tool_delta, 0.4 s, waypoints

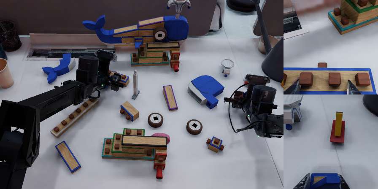R 387 688 574, 17 49 86, 98 0 -19, 31. L -105 666 651, 34 52 78, 92 0 -40, 54. Camera 707, 1 77 64, 100 -1 0

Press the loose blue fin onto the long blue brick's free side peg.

R500500500500500500488 L510494496502503499499
